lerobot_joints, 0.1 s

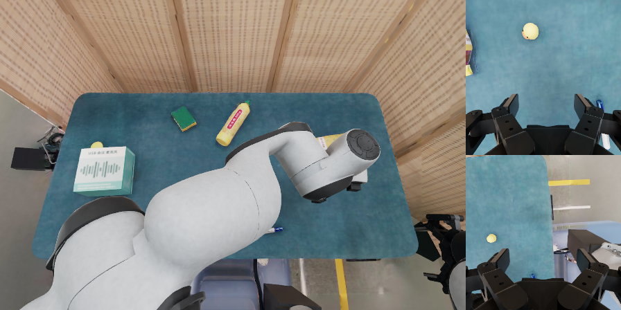R joints -12 -47 -17 -151 -14 105 24, 264 -427 345, 0 -2 -100, -100 -2 0, 85. L joints -26 31 -25 -100 15 128 -12, 445 -247 155, 0 -2 -100, -100 1 0, 71. Camera 242 -3 881, 36 3 -93, 9 -100 1
{"right_j1.pos": -11.6, "right_j2.pos": -46.9, "right_j3.pos": -17.3, "right_j4.pos": -150.8, "right_j5.pos": -14.3, "right_j6.pos": 105.0, "right_j7.pos": 24.2, "right_grip.pos": 100, "left_j1.pos": -26.2, "left_j2.pos": 31.0, "left_j3.pos": -24.9, "left_j4.pos": -99.8, "left_j5.pos": 15.4, "left_j6.pos": 128.2, "left_j7.pos": -12.1, "left_grip.pos": 83}

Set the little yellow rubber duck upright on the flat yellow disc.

{"right_j1.pos": -11.6, "right_j2.pos": -46.9, "right_j3.pos": -17.3, "right_j4.pos": -150.8, "right_j5.pos": -14.3, "right_j6.pos": 105.0, "right_j7.pos": 24.2, "right_grip.pos": 100, "left_j1.pos": -30.9, "left_j2.pos": 39.9, "left_j3.pos": -22.9, "left_j4.pos": -88.6, "left_j5.pos": 17.8, "left_j6.pos": 124.8, "left_j7.pos": -14.5, "left_grip.pos": 83}
